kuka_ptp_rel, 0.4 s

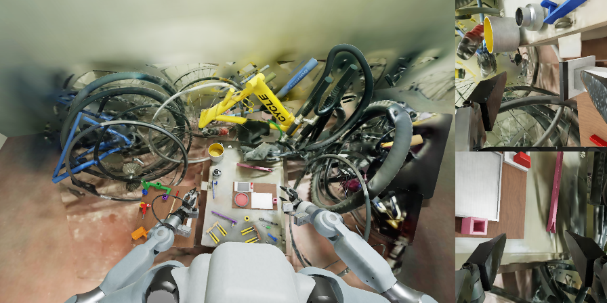R joints -104 16 46 131 -11 -10 -28, 397 -213 127, 61 43 -67, 70 9 70, 59. L joints 117 -29 -39 -133 39 16 9, 378 233 101, 81 -29 -50, -49 11 -86, 70. Camera 79 34 1187, 46 3 -89, 5 -100 -1

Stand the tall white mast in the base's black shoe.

R: PTP_REL {A1 3.90, A2 -15.86, A3 -5.25, A4 -0.28, A5 -1.03, A6 0.10, A7 2.02}
R: GRIP(44.5)
L: PTP_REL {A1 7.45, A2 5.46, A3 -4.16, A4 -1.19, A5 12.81, A6 1.13, A7 1.99}
L: GRIP(56.4)
